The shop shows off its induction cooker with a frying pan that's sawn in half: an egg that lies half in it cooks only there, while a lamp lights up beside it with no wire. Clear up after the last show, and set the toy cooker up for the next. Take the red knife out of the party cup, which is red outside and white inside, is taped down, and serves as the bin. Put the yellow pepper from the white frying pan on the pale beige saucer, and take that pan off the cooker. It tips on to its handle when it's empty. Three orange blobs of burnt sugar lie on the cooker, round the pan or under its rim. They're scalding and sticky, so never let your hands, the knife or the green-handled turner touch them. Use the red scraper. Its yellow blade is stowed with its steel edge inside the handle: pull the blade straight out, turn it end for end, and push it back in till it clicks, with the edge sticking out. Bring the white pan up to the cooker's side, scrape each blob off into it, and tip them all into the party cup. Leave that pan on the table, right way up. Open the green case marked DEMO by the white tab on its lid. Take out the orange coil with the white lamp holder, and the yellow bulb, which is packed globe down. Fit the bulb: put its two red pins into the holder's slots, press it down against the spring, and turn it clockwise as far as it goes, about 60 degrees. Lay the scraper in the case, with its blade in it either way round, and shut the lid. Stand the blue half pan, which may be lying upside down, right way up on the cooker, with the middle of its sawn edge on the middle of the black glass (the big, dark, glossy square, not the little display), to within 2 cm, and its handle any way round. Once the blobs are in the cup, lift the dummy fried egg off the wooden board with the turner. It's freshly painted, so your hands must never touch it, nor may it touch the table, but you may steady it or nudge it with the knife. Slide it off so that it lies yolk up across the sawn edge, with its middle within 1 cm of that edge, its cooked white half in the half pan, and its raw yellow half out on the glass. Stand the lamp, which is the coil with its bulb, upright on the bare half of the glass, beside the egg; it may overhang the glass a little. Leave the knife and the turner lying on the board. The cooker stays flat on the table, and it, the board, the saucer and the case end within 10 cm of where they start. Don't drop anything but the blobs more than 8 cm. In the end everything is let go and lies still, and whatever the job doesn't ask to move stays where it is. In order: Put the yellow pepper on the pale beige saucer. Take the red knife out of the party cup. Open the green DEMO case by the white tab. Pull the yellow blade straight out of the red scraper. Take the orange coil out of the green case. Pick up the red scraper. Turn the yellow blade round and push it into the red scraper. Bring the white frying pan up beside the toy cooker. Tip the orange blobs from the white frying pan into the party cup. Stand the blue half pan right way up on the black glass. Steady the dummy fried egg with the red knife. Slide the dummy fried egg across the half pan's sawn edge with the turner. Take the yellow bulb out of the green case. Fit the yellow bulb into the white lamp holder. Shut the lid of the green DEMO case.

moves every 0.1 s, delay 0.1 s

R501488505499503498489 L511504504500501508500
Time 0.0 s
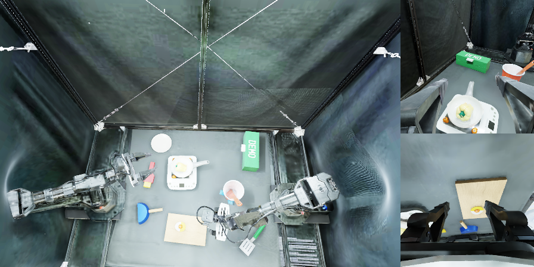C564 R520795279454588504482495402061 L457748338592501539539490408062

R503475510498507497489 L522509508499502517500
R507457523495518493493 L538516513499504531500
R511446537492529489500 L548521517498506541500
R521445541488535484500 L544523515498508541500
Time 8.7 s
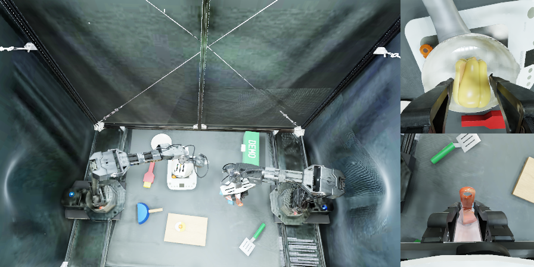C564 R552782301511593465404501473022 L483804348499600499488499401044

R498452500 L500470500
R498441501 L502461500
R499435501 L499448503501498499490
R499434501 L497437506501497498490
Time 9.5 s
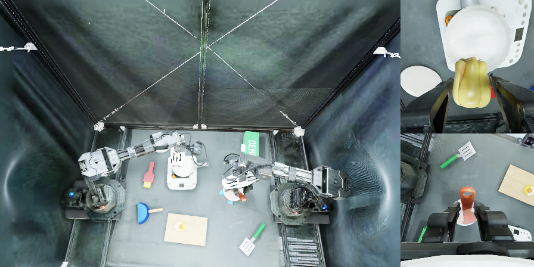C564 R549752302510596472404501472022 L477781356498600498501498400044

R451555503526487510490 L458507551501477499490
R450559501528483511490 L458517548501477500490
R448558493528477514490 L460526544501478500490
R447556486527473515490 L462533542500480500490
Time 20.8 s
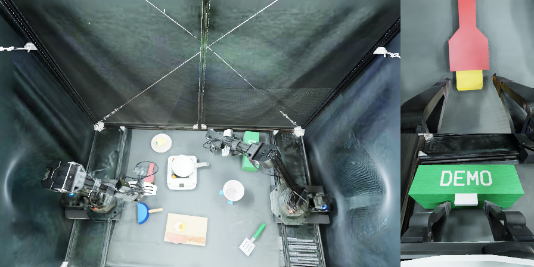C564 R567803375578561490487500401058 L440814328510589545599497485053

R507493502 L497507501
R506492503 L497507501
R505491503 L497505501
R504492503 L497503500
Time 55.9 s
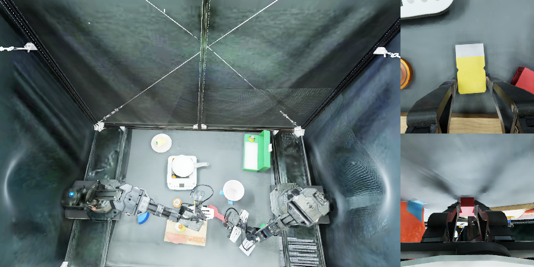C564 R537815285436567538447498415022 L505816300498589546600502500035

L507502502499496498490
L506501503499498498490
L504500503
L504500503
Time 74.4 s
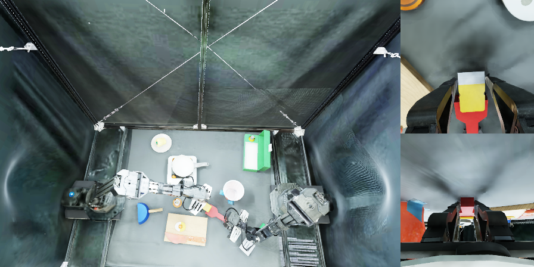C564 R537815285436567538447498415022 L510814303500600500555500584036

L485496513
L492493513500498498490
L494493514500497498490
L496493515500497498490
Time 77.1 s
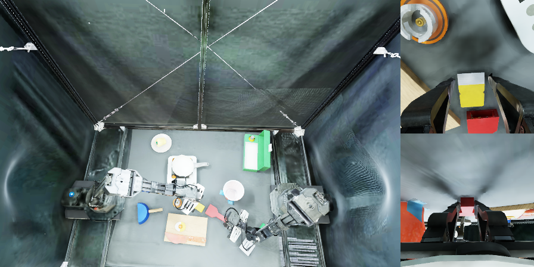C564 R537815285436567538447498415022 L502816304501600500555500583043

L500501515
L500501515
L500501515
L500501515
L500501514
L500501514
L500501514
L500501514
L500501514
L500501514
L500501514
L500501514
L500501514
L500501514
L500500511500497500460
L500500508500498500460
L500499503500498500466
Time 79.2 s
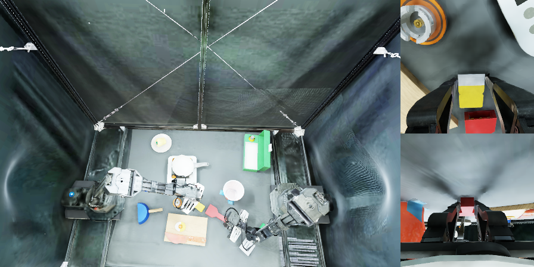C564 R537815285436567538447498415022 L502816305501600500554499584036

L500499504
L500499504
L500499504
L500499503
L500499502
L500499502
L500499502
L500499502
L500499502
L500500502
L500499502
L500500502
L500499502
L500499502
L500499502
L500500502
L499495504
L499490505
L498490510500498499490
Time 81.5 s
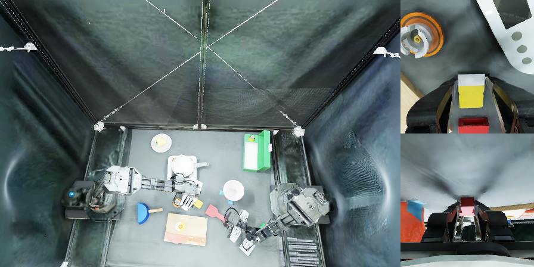C564 R537815285436567538447498415022 L499816309498600500551501586036

L511495497
L513496495
L514496494
L513496494
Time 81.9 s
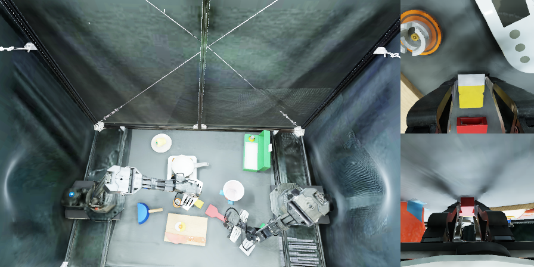C564 R537815285436567538447498415022 L500816309498600499550501586035

L514496493
L514496492
L513496491
L510496492
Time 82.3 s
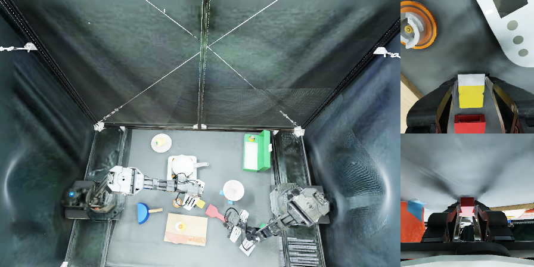C564 R537815285436567538447498415022 L502816309498600499550501586035

L509496493
L508496494
L508496494
L508495494
L508496494
L508495494
L508495494
L508496494
L508496494
L508496494
L508496494
L508496494
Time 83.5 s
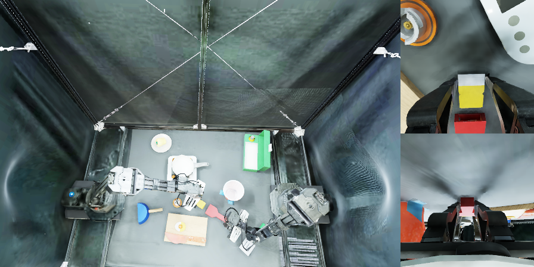C564 R537815285436567538447498415022 L503816308499600499551501586035

L506496495
L504497497
L503498499
L503498500
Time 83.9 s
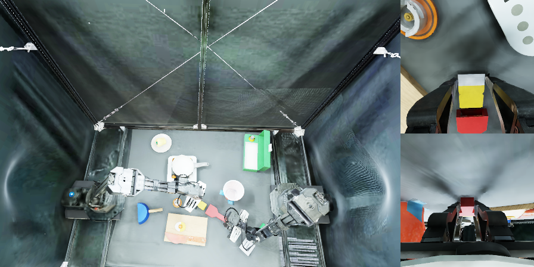C564 R537815285436567538447498415022 L504815307500600499551501586035

L502498500
L502499500
L502499500
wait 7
L501500499
L503500499
L503500498
L503500497
L503500498
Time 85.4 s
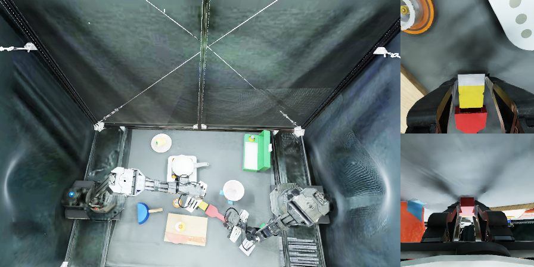C564 R537815285436567538447498415022 L506815306501600499552500586035

L503500497
L503500497
L503500498
L503500498
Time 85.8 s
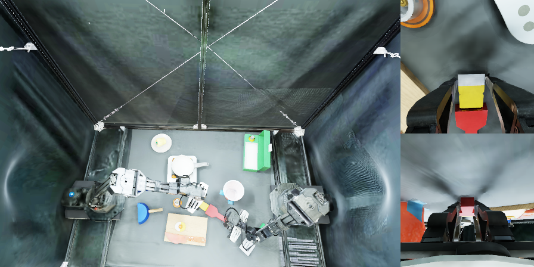C564 R537815285436567538447498415022 L507815305501600499552500586035

L503500498
L502500499
hold
hold
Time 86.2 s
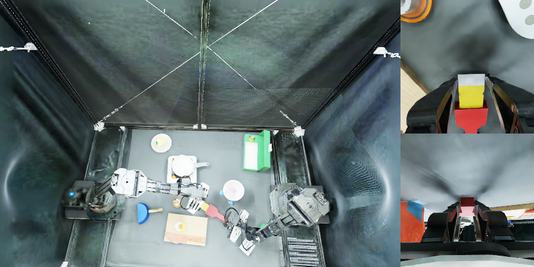C564 R537815285436567538447498415022 L508815305501600499552500586035

hold
L503499497
L507499495
L509500494
L511500492
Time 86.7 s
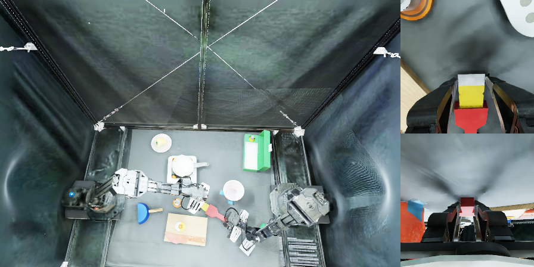C564 R537815285436567538447498415022 L509815304500600499551501586035

L511500492
L510500492
L510499493
L509500494
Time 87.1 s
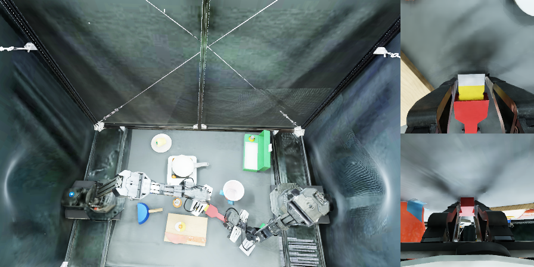C564 R537815285436567538447498415022 L512815302500600499551501586035

L507500494
L507500494
L508499494
L506500495
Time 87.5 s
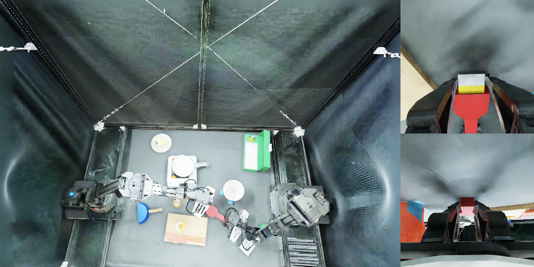C564 R537815285436567538447498415022 L514815301500600499551501586035

L506500496
L506499495
L506500495
L505500495
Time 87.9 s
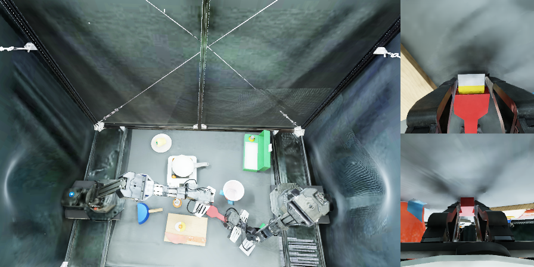C564 R537815285436567538447498415022 L515815301498600500551501586035

L505500495
L505500495
L505500495
L505500495
L505500495
L505500495
L505500495
L505500495
L505500495
L503499497500499498516
L501499499500499498516
L499498501500499498514
L495499503
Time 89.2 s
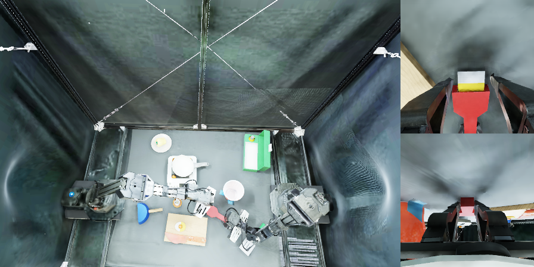C564 R537815285436567538447498415022 L516815300500600500551500586050

L495497504
L497495503
L497495503
L497496503
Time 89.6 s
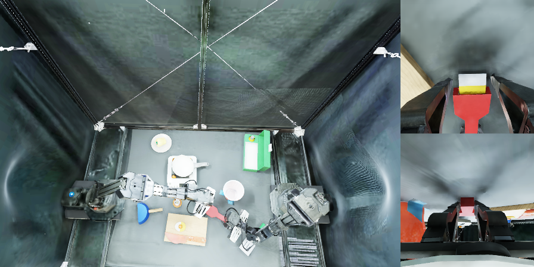C564 R537815285436567538447498415022 L515816300500600500551500586050

L498495503
L497495503
L498495503
L498495503
L498495503
L498495503
L498495503
L498496502
L498498502
L499499502
hold
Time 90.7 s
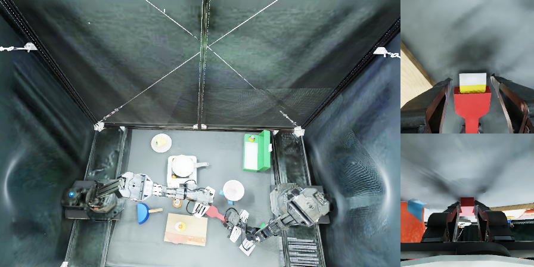C564 R537815285436567538447498415022 L514815300500600500551500586050

hold
hold
hold
hold
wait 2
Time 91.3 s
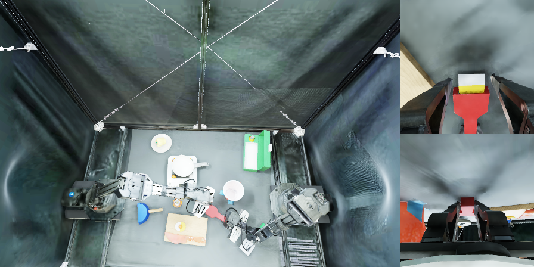C564 R537815285436567538447498415022 L514815301500600500551500586050

hold
L499493499
L499486499500501499500
L499475499
L500469499
L502465516501494500500
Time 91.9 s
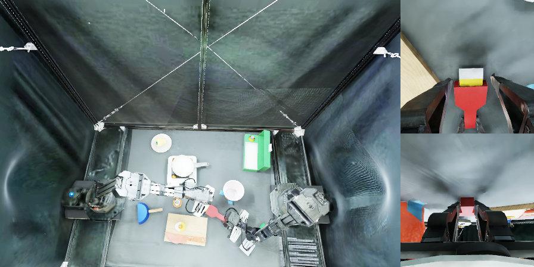C564 R537815285436567538447498415022 L514810301501600500551500586050

L507461533502488498500
L509468554502481497500
L509477566503477497500
L506483571504476497500
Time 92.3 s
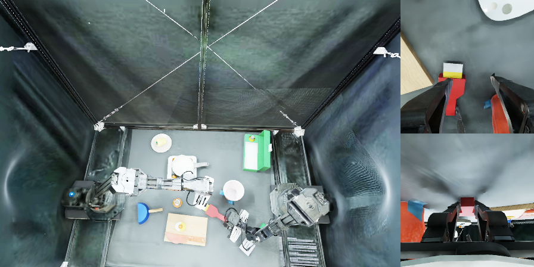C564 R537815285436567538447498415022 L514799312501600501537498593050

L503486570504476498500
L498487567504476498500
L496487567504476498500
L494495560503479498500
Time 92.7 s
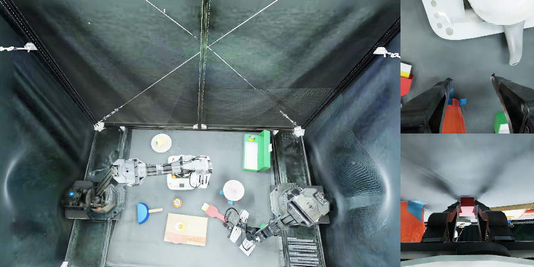C564 R537815285436567538447498415022 L514794337502600506507493600050

L493502554503481498500
L496514535502488499500
L500523519501494500500
L501522506
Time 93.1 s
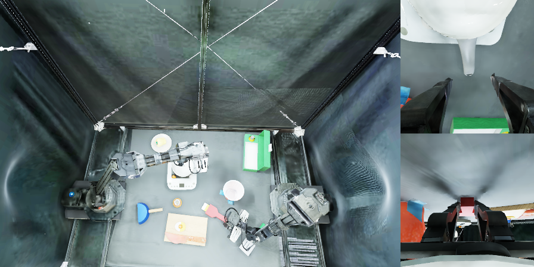C564 R537815285436567538447498415022 L511795355503599510486490598050

L500516500
L500510499
L499510499
L499509499
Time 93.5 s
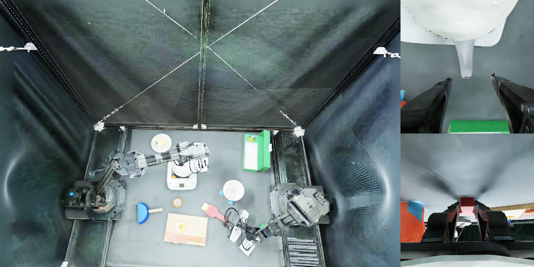C564 R537815285436567538447498415022 L511796355503599510486490598050

L500509499
L500509499
L500508499
L500508499
L500509499
L500509499
L500507499
L501503499
hold
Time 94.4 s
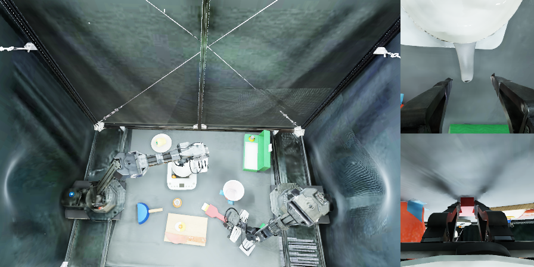C564 R537815285436567538447498415022 L511798355501599510486490598050

hold
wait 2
L501507500
L501514500
L500518500
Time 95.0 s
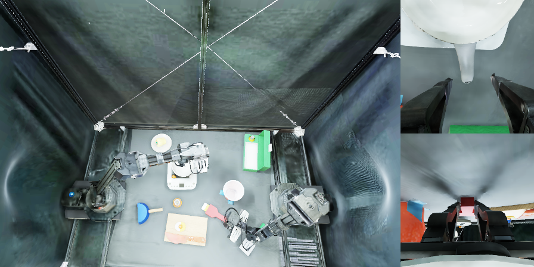C564 R537815285436567538447498415022 L511800355502599510486490598050

L499517500
L498515500
L498512500
L498509500
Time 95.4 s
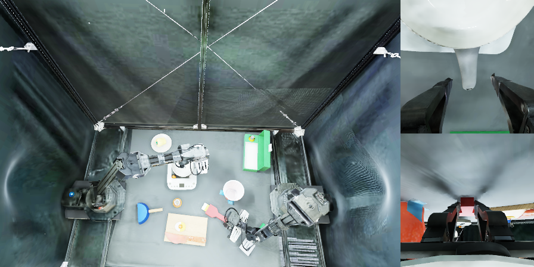C564 R537815285436567538447498415022 L511805355502599510486490598050

L498508499
L498509500
L498510500
L498509500
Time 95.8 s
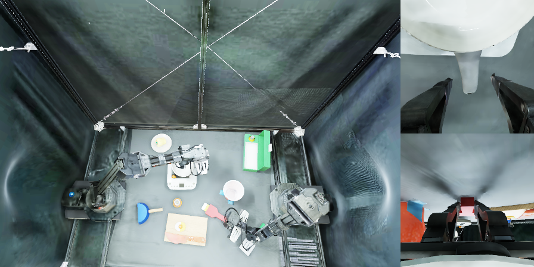C564 R537815285436567538447498415022 L511807355502599510486490598050

L498506499
L497504499
L497503500
L497502500
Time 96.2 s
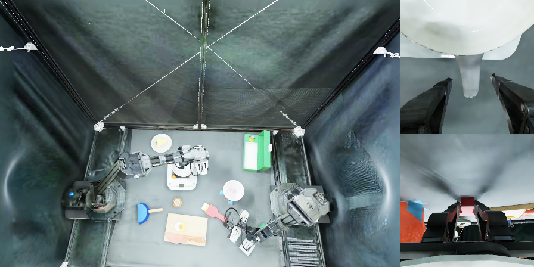C564 R537815285436567538447498415022 L511809355502599510486490598050

L497502500
L498502499
L498502499
L498502500
L498502500
L498502500
L498502500
L498502500
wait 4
L498501500
hold
hold
hold
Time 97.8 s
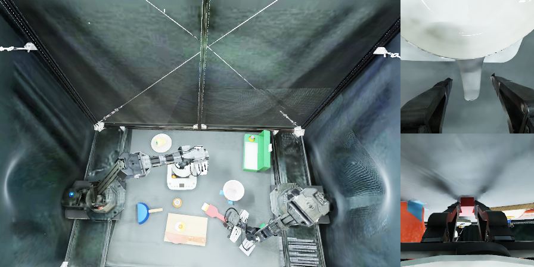C564 R537815285436567538447498415022 L511809355501600510486490599050

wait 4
L500498501500499499460
L501498500500500499460
L500499500500500499464
L500498500500500499483
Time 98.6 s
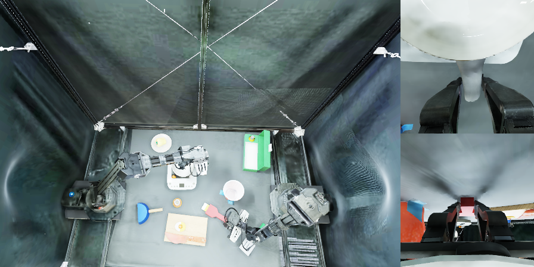C564 R537815285436567538447498415022 L511810355501600510486490598019

L500498501500500500483
L500498501500500500483
L501498501
L501498501
L501498501
L501498501
L502498501
L501498501
L501498501
L501498501
L501498501
L501498501
L501498501
L501498501
L501498501
L501489501
L501480500
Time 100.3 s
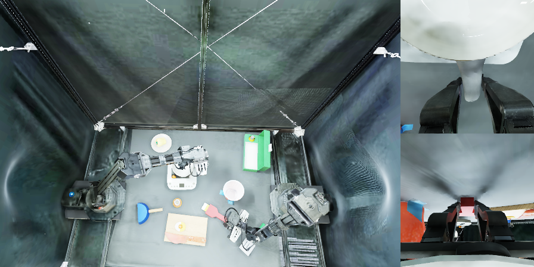C564 R537815285436567538447498415022 L510810355501600510486490598019

L502470500
L503463501
L494459495501506498490
L486457489500513498490
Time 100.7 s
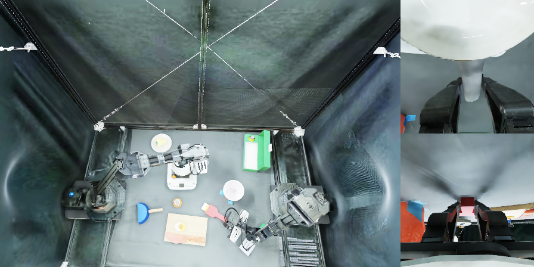C564 R537815285436567538447498415022 L510802355500600510486490599019

L470471479499524499490
L458488471498532500490
L453499466498536500490
L452503464498536499490
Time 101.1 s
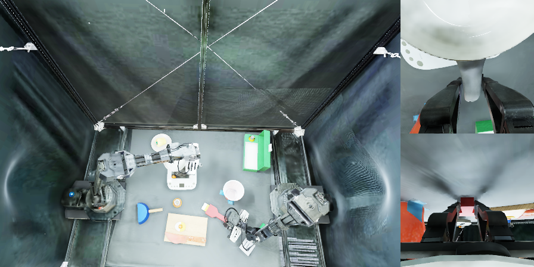C564 R537815285436567538447498415022 L499792349504600508516492598019

L452506464498536500490
L450507464498536501490
L450508464498537501490
L450508464498537501490
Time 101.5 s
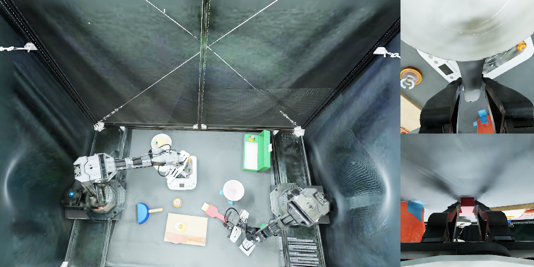C564 R537815285436567538447498415022 L483793337507600503558493581019

L450509465497536501490
L449510464497536502490
L449512465498536502490
L449514466498536502490
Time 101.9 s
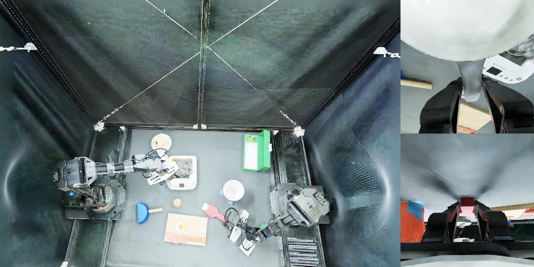C564 R537815285436567538447498415022 L466793326508600497588495547019

L459522472498529502490
L468529479498522502490
L481536487499512502490
L490539492499506502490
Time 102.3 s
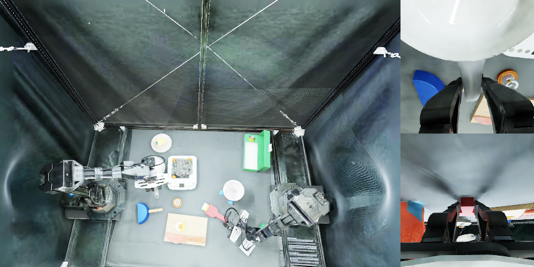C564 R537815285436567538447498415022 L454799317507600493599495516019

L494539496500502503490
L494538497500501503490
L495533497499501503490
L494530496499502503490
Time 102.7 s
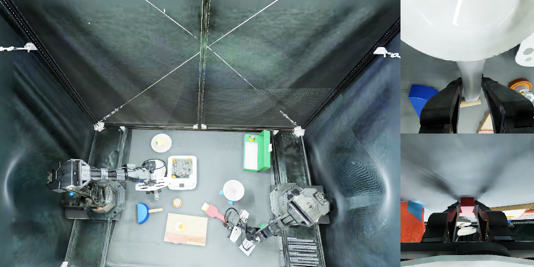C564 R537815285436567538447498415022 L453809317507600493599494514019

L493521497499501503490
L493513497500501503490
L493510497499501503490
L493509497499501504490
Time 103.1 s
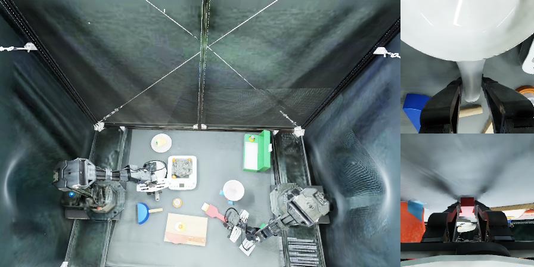C564 R537815285436567538447498415022 L453813316507599493599494513019

L493508497499501503490
L493508497500501503490
L493508498500501503490
L493508498500501503490
L493508497499500503490
L493508497499500503490
L493508497499501503490
L493508497499501503490
